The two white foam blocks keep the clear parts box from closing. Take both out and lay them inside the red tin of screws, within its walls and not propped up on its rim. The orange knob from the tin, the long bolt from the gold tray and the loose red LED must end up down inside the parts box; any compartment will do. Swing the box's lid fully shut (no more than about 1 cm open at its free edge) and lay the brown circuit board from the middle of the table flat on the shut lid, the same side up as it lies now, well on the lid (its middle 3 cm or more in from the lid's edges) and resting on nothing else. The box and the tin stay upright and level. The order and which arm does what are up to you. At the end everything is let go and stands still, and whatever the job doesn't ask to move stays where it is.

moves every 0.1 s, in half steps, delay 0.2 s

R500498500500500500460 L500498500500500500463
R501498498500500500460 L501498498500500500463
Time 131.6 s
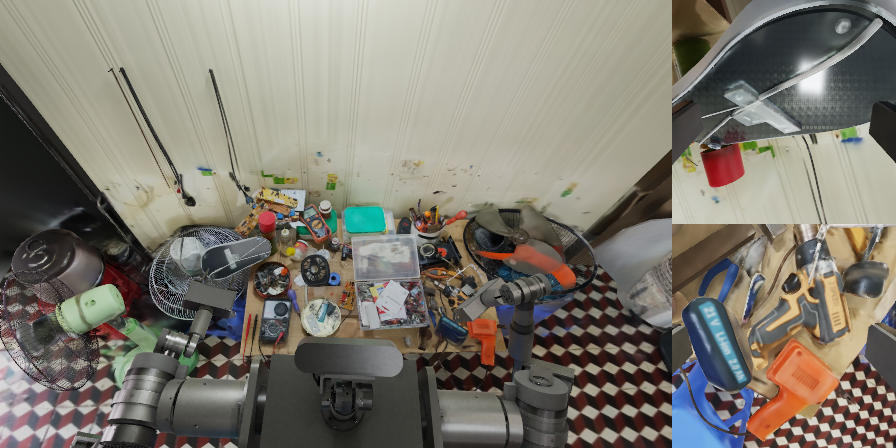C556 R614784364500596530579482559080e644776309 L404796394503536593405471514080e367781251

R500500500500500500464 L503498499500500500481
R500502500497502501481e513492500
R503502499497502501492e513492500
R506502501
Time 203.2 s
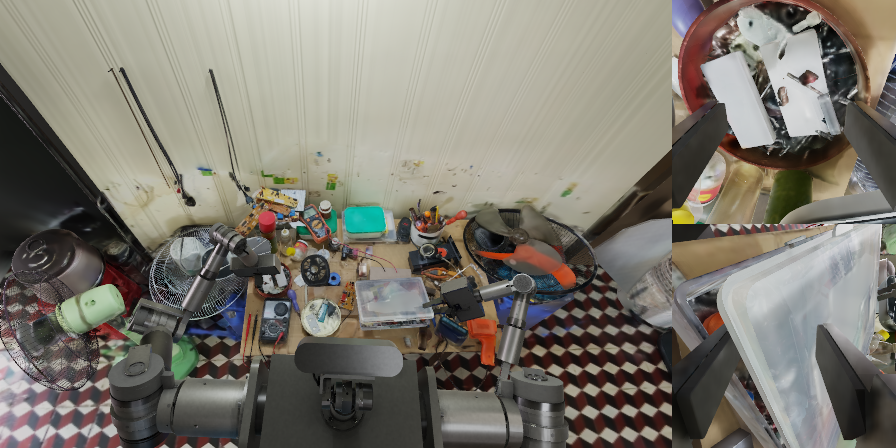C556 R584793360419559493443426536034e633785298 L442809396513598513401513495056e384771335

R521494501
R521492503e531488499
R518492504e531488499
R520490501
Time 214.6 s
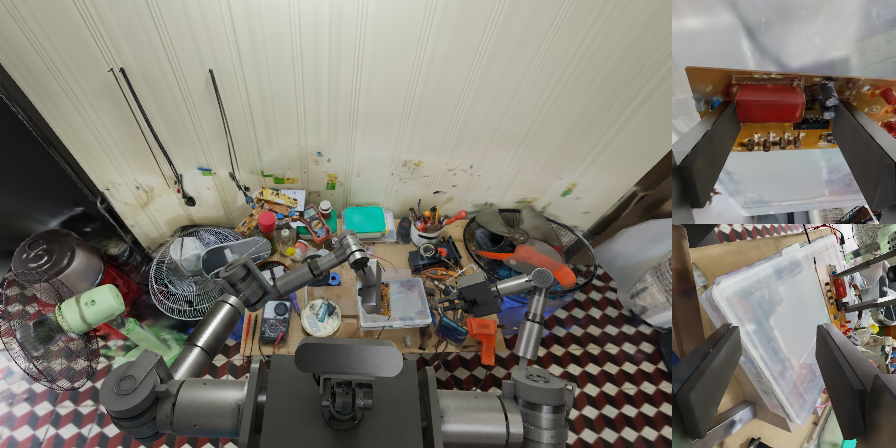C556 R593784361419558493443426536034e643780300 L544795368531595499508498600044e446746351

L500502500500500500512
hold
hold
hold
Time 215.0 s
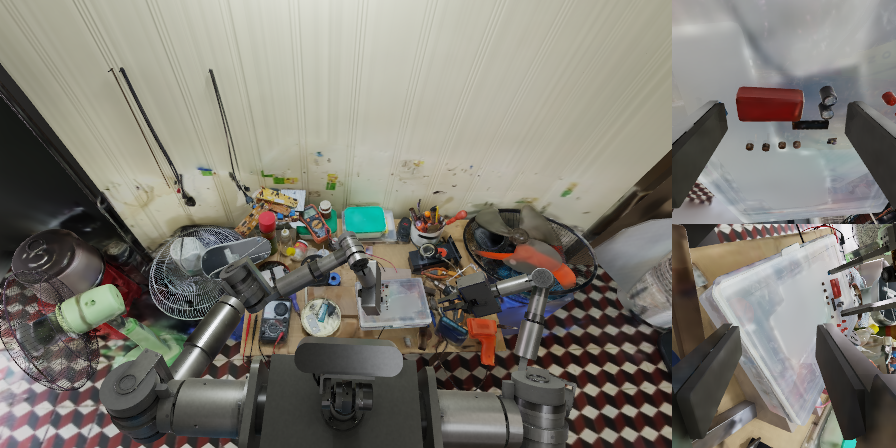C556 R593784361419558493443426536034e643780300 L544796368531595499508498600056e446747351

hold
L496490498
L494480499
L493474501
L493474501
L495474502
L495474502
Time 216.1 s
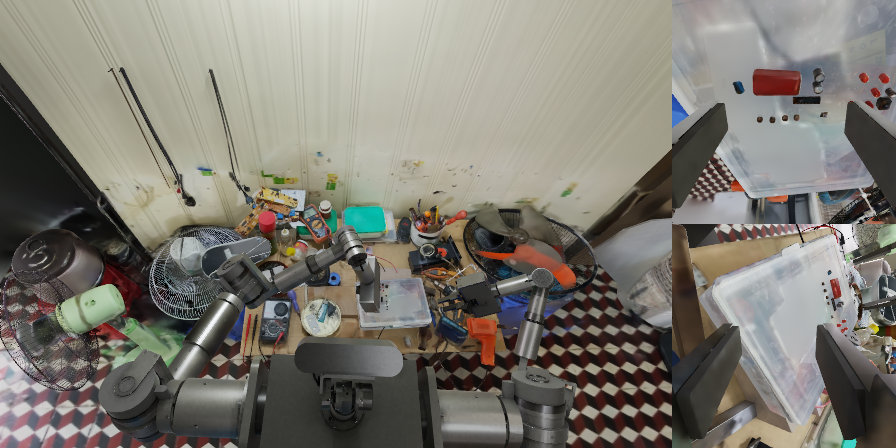C556 R593784361419558493443426536034e643780300 L542787367531595499508498600056e446743353

L496474503
L496474503
L495472502
L496472500
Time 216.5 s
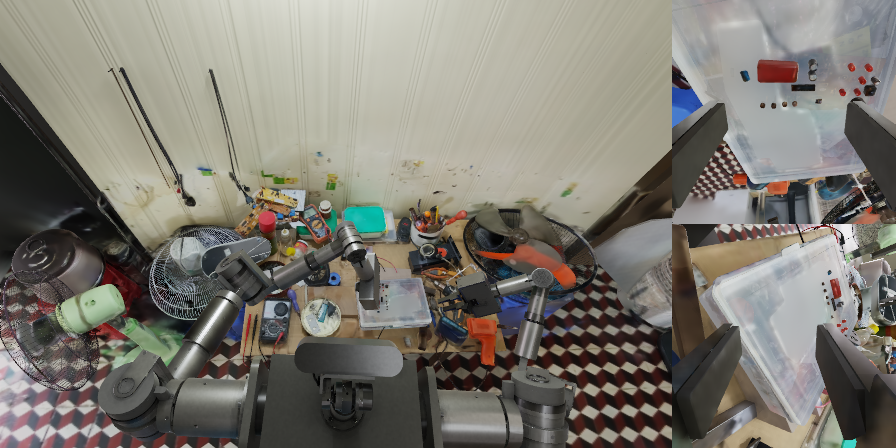C556 R593784361419558493443426536034e643780300 L541781367531595499508498600056e446741355

L497484501
L499496502
hold
hold
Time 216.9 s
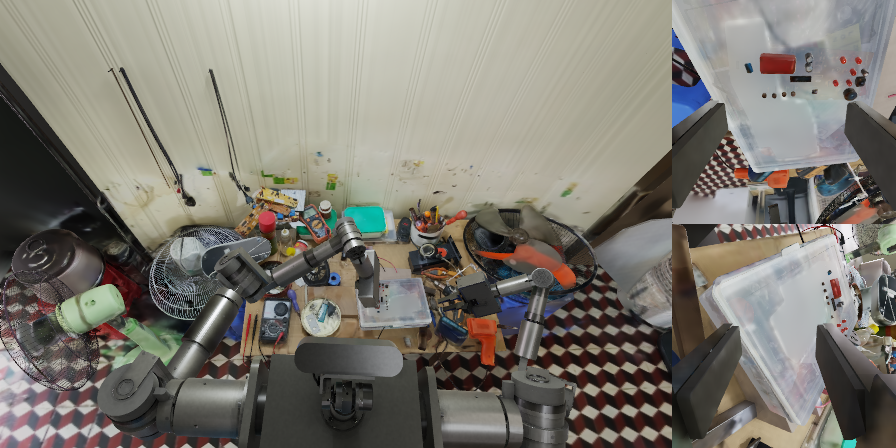C556 R593784361419558493443426536034e643780300 L540778367531595499508498600056e446739356

hold
hold
hold
hold
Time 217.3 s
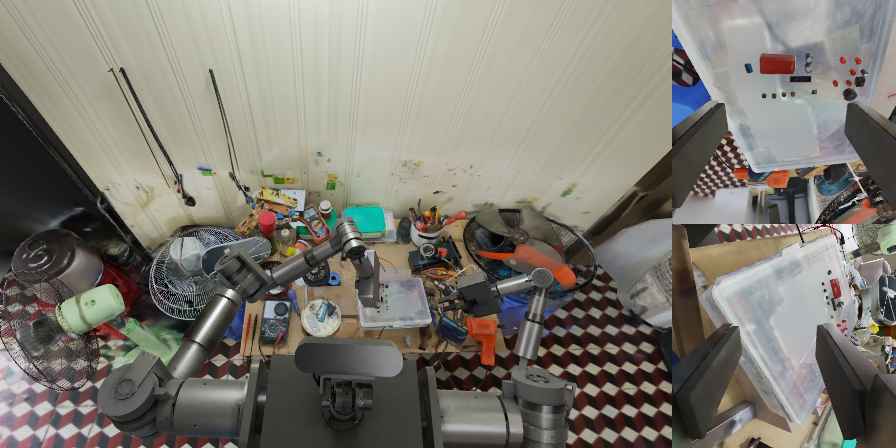C556 R593784361419558493443426536034e643780300 L540778367531595499508498600056e446739356

hold
hold
hold
hold
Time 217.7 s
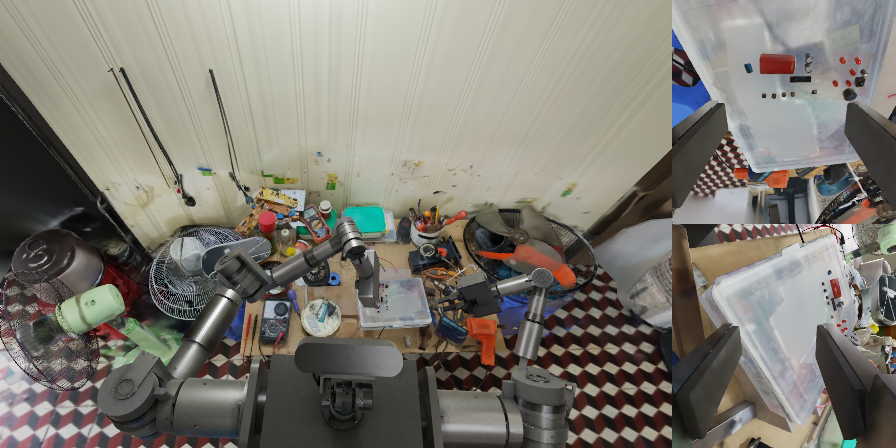C556 R593784361419558493443426536034e643780300 L540778367531595499508498600056e446739356

hold
hold
hold
hold
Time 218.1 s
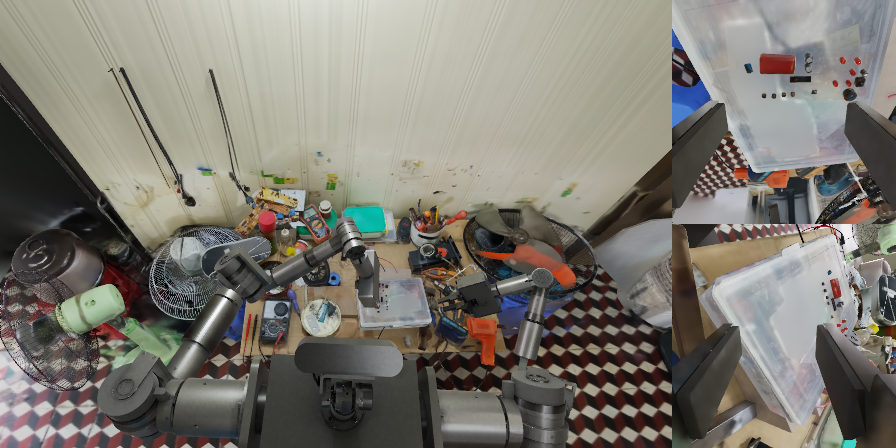C556 R593784361419558493443426536034e643780300 L540778367531595499508498600056e446739356

done
